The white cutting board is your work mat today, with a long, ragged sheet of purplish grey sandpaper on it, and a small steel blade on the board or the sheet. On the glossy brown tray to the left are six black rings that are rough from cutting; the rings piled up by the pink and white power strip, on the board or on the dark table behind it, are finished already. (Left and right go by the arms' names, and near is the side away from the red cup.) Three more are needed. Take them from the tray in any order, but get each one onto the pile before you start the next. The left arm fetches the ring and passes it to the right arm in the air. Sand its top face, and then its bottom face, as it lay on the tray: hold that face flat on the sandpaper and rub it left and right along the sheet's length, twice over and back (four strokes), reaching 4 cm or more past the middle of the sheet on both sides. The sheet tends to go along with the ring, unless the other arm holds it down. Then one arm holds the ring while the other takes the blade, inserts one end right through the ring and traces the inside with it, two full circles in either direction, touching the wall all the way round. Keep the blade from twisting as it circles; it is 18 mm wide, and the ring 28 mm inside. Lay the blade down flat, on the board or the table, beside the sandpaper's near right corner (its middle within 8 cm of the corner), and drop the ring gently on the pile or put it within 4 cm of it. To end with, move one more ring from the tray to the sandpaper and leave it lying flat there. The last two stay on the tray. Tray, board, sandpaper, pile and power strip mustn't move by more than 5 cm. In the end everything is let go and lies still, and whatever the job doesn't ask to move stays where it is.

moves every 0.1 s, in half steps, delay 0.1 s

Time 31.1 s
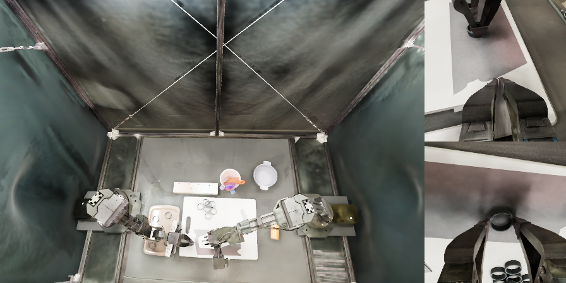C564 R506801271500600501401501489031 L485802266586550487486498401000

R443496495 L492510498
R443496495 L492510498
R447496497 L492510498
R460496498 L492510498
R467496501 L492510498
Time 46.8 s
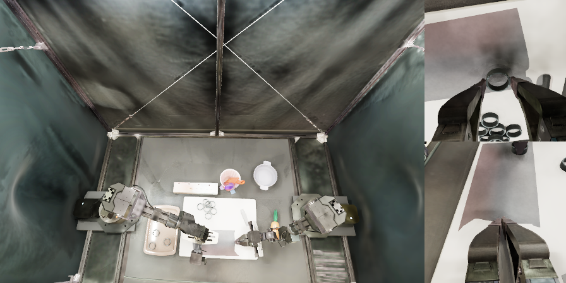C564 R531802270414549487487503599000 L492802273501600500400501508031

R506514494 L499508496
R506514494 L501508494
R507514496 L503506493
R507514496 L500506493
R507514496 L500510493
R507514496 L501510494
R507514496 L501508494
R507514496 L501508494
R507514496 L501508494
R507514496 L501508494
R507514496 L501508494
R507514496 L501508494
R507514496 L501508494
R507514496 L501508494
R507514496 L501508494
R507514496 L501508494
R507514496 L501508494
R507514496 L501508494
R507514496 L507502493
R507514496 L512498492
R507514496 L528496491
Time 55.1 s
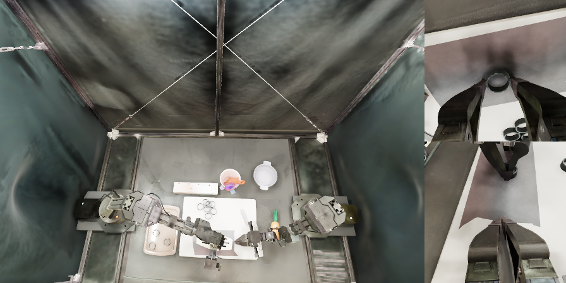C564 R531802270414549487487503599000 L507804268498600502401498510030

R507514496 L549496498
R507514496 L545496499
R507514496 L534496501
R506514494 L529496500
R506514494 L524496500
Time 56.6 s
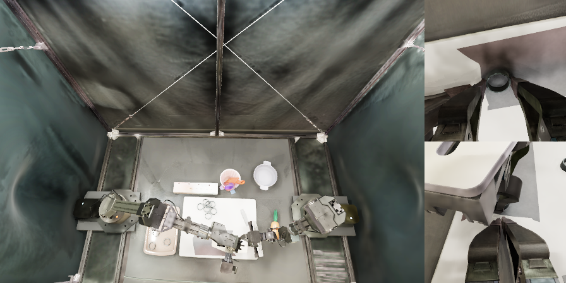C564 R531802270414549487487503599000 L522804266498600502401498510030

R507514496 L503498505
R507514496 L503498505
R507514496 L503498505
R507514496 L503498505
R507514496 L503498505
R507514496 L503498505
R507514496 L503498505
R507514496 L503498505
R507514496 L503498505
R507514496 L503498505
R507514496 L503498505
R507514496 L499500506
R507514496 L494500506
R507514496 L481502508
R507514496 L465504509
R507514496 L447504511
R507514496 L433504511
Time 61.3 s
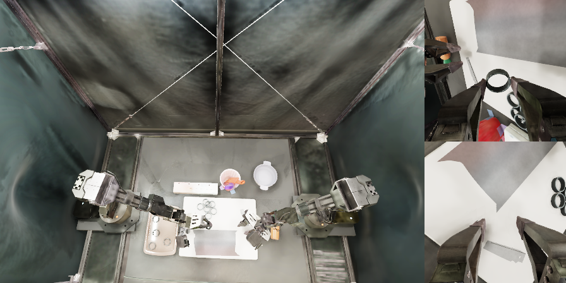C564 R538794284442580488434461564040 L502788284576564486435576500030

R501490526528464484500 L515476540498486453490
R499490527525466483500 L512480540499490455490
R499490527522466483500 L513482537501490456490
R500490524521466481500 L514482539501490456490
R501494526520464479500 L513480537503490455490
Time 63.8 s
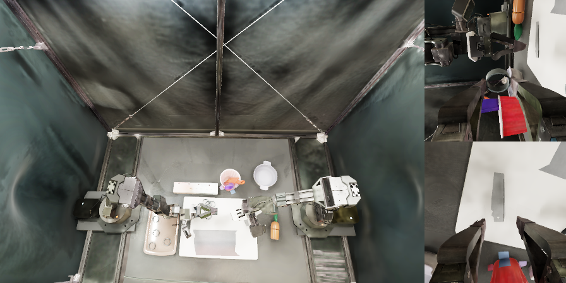C564 R541794300500600500405500470040 L511777298600501499499600497030

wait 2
R500504500
R500510500
R503520501
R506530498
R509526499
R511526498
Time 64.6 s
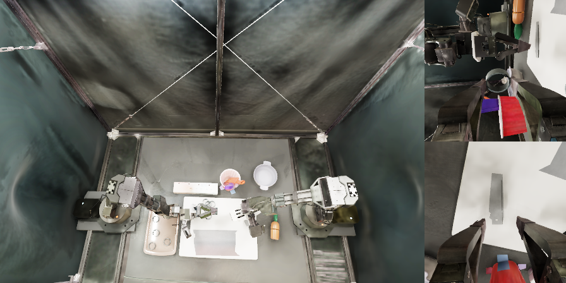C564 R540796300499600500405499469040 L511777298600501499499600497030

R511526498
R512526499
R512520499
R511518498
R511520498
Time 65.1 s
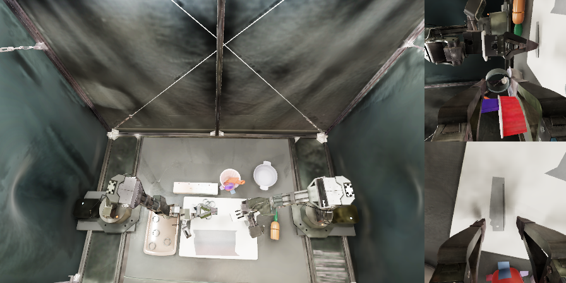C564 R541800300499600500405499470040 L511777298600501499499600497030

R511522498
R512518497
R511514498
R511512498
R509510499
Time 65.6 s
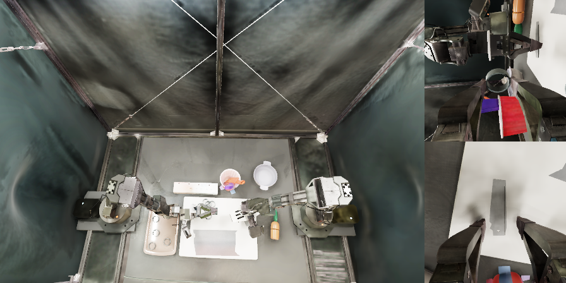C564 R541802300499600500405499470040 L511777298600501499499600497030

R511510498
R511510498
R511510498
R511512498
R511512498
R511512498
R511510498
R511510498
R511512498
R511512498
R511512498
R511510498
R511510498
R511512498
R511512498
R511512498
R511510498499502498460
R511510498499502498460
R511510498499502498474
R509510496501500497484
R509510496501500497484
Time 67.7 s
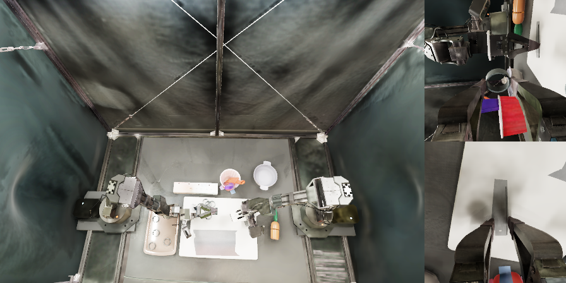C564 R541802300498600500405498470017 L511777298600501499499600497030

R509510499501500497484
R509498499
R509488499
R509470499501504497490
R504452499499508498490
R494452499501522502490
R489460498499534503490
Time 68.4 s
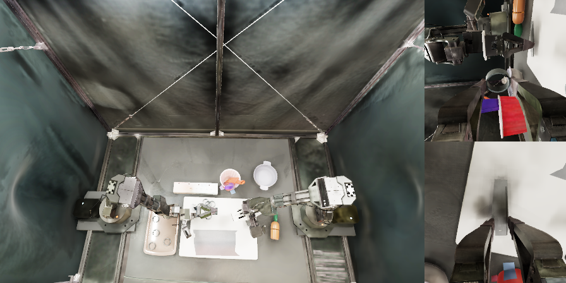C564 R543799300501600500404501473017 L511777298600501499499600497030

R485468496499540503490
R483468497499544503490
R482468498501546504490
R482468498501546504490
R482468498501546504490
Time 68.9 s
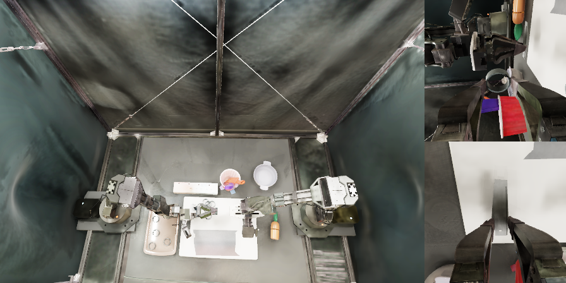C564 R541794300502600500400501506017 L511777298600501499499600497030

R481468496501546504490
R482468498499546503490
R482468498499546503490
R482468498501546504490
R482468495501546504490
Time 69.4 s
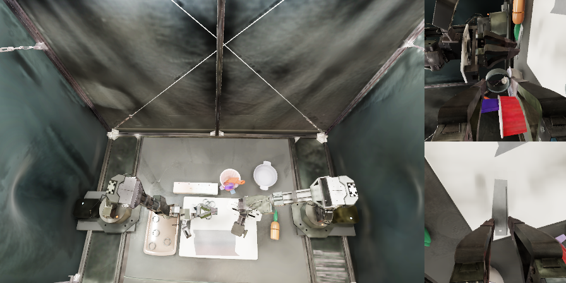C564 R538790300502600500409501542017 L511777298600501499499600497030

R482470495501544502490
R482468498501544502490
R482470498499546503490
R483472497499546503490
R483474497499546503490
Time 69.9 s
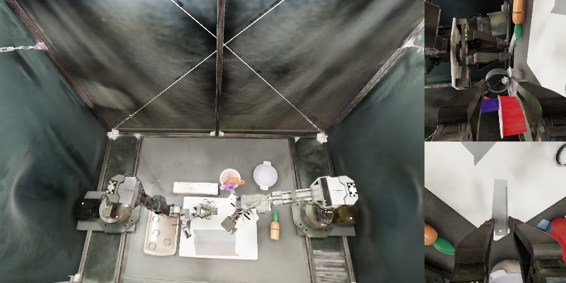C564 R536785300502600500427501569017 L511777298600501499499600497030

R482472498499546503490
R482472498501546502490
R482472498501546502490
R482472498499546503490
R482472498501546504490
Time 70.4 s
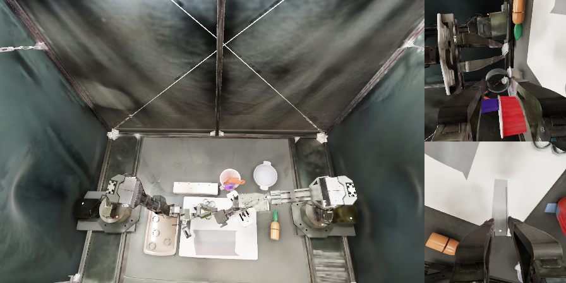C564 R534781300502600500460501592017 L511777298600501499499600497030

R482470498501546504490
R483470500501546502490
R480474499501540502490
R478476500501536502490
R477482501501522504490
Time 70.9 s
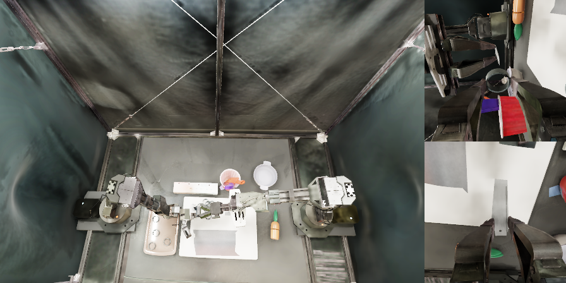C564 R532777299503600499494501600017 L511777298600501499499600497030

R477486501501510504490
R477488501501506504490
R479488502
R482488502
R487488502
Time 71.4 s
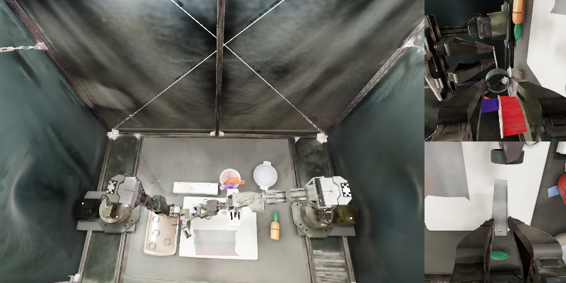C564 R528776299502600499501501600017 L511777298600501499499600497030

R491488501
R494488502
R494488502
R494488502
R494490502
R496492501
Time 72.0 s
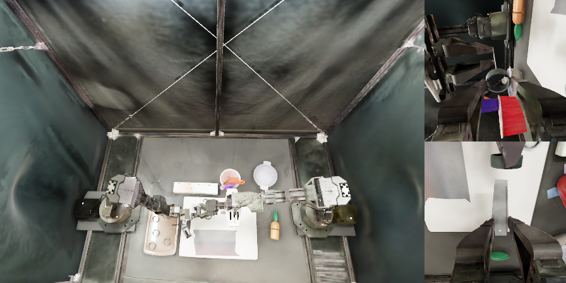C564 R527775299502600499501501600017 L511777298600501499499600497030

R498494501
R498494501
R498494501
hold
hold
hold
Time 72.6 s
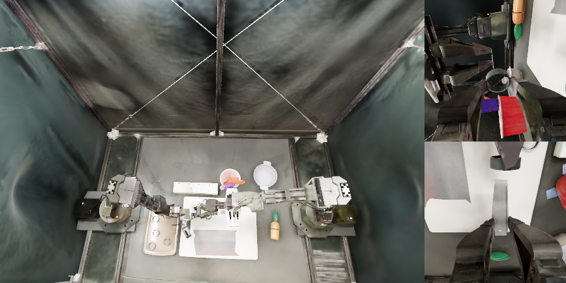C564 R527775299501600499502501600017 L511777298600501499499600497030

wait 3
R498506504
R494508506
R493506504
R493510504
R493514504
R495512503
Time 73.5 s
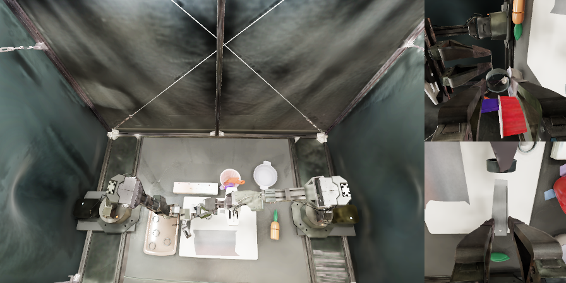C564 R526774300500600499503501600017 L511777298600501499499600497030

R497510502
R497510499
R499510498
R499510498
R499506498
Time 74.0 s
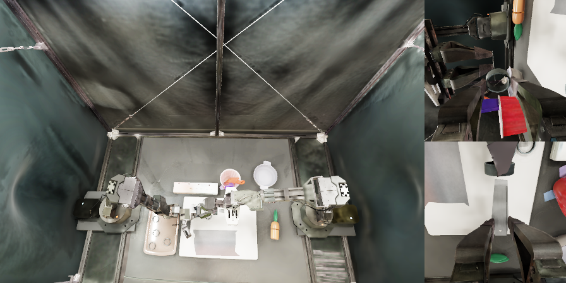C564 R526775301500600499503501600017 L511777298600501499499600497030

R500504500
hold
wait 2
R496502498
R493502500
R493502500
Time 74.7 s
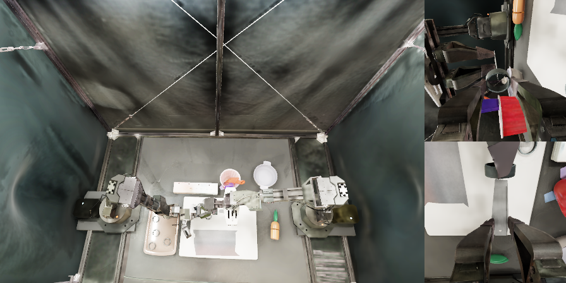C564 R525776301501600499502501600017 L511777298600501499499600497030

R494500499
R494498499
R493498500
R493498500
R492498498
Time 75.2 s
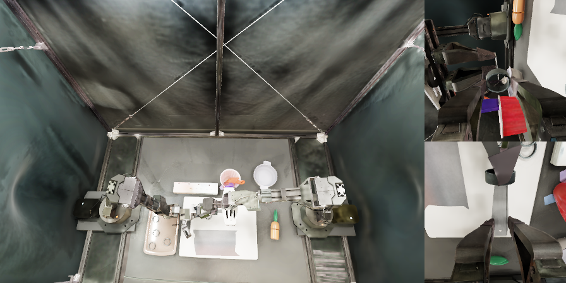C564 R524776301501600499502501600017 L511777298600501499499600497030

R492498498
R491498501
R494496502
R497498499
hold
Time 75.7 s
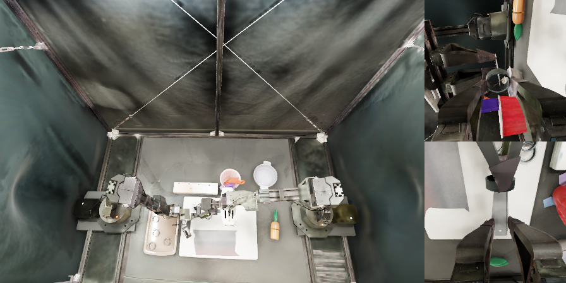C564 R522776301501600499502501600017 L511777298600501499499600497030

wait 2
R493496500
R488498501
R478498500
R476498500
R477498506
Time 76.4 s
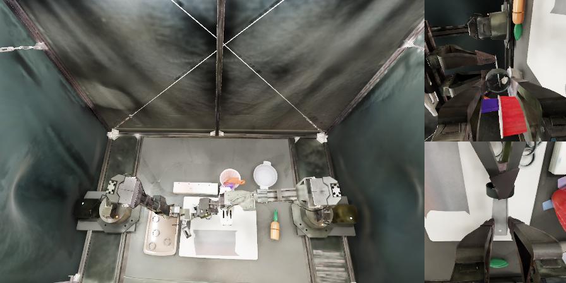C564 R520776301501600499502501600017 L511777298600501499499600497030

R481498508
R489494512
R494488516
R500484507
R499480496
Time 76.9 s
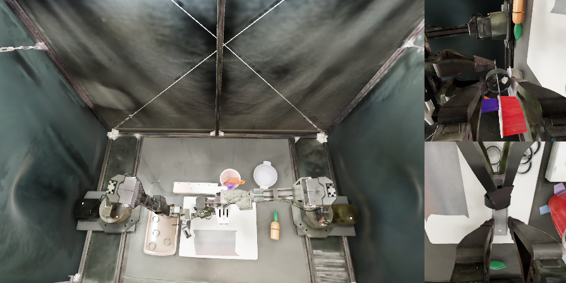C564 R517775302501600499502501600017 L511777298600501500499600497030

R498478487
R498478482
R500484478
R499490477
R498496479
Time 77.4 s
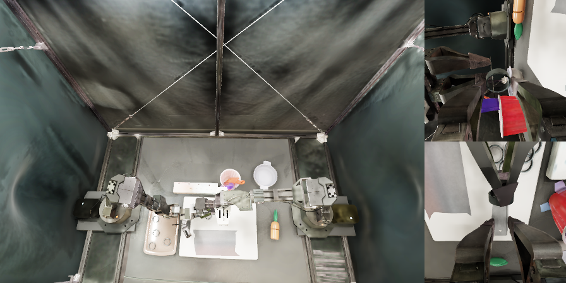C564 R517774300502600500502500600017 L511777298600501499499600497030

R499500481
R499508484
R501516487
R504522492
R505526497
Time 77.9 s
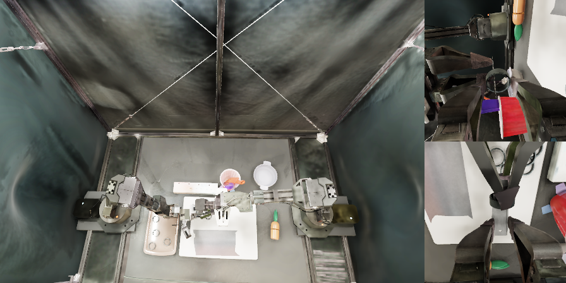C564 R516775299500600500502500600017 L511777298600501499499600497030

R504524507
R504522514
R507518517
R507514522
R508506519
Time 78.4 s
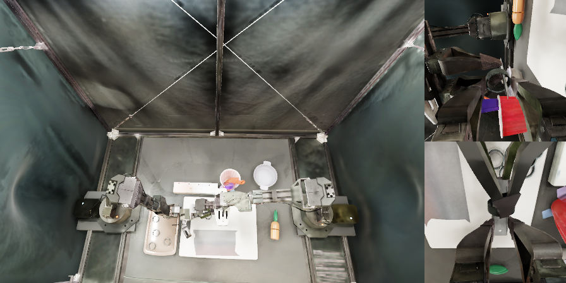C564 R516778301500600500501500600017 L511777298600501500499600497030

R508502519
R507494514 L498500494
R507488514 L498500494
R506480508 L500498493
R504474507 L499498496
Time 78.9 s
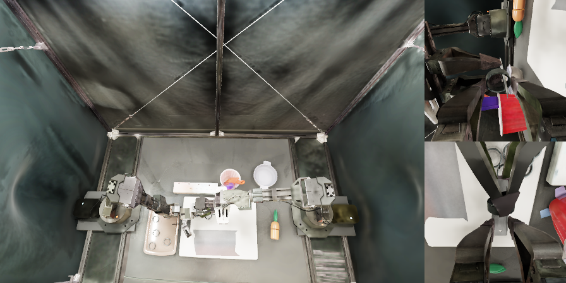C564 R516778302500600499501501600017 L511777299600501501499600497030

R502472499 L499500496
R499468491
R499468484
R498472479
R497478478
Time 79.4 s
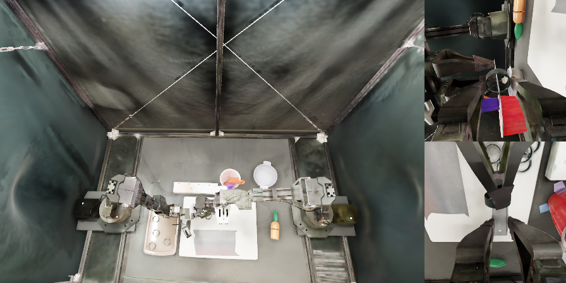C564 R517775301503600499502501600017 L511777298600501500499600497030

R499484477
R498492482
R499496484
R499504488 L499500506
R501512490 L499500506
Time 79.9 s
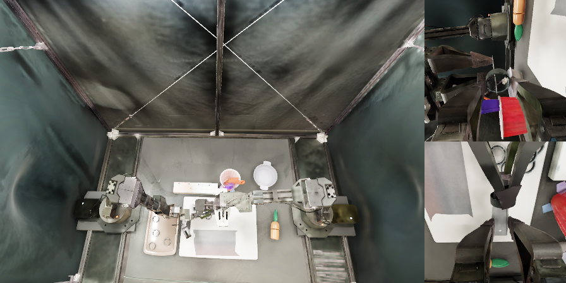C564 R516775299502600500502500600017 L511777297600501499499600497030

R503518498
R506520501
R507522510
R506520516
R508518519
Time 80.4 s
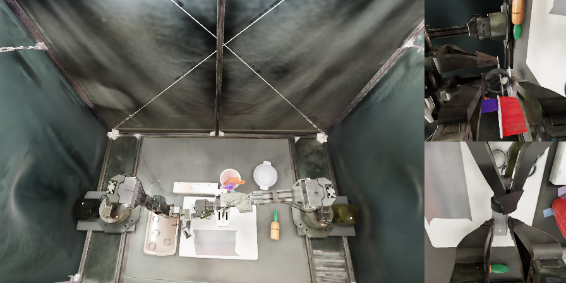C564 R516777300500600500502500600017 L511777298600502499498600497030

R506512520
R508504519
R507500517 L502498496
R507492514 L501498494
R506486513 L503498493
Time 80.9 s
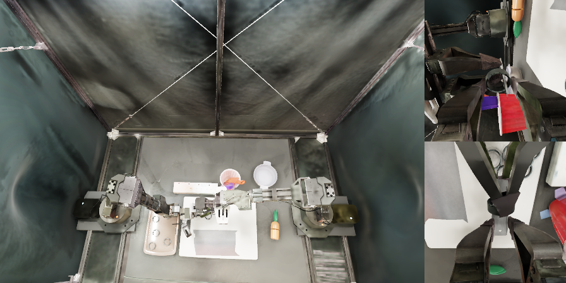C564 R516778302500600499501501600017 L511777299600502501498600497030

R504478507 L501498494
R501474502 L501498494
R501470494 L502500496
R501468490 L502500496
R499470484
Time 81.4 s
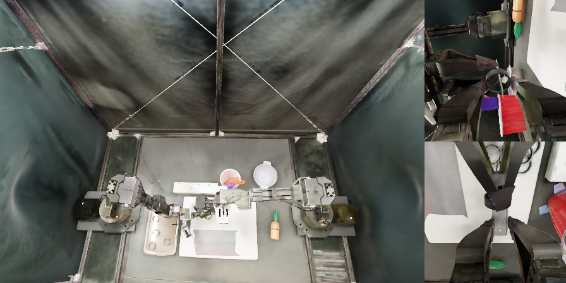C564 R517776302503600499501501600017 L511777298600501500499600497030

R498474479
R498478482
R498482482
R498486482
R498492482
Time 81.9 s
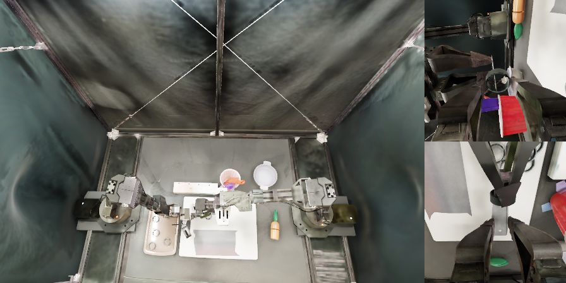C564 R517774300503600499502500600017 L511777298600501499499600497030

R499496484
R498498487 L499502506
R501496487 L499502503
R504496488
R504496488
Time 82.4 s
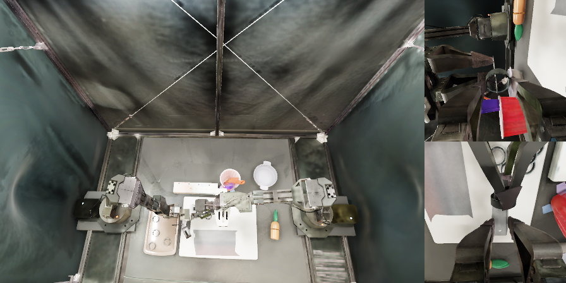C564 R516775299501600500502500600017 L511777298600501499499600497030

R504496488
R504496488
R502494489
R503494491
R502494492 L498502504
R503496493 L499504506
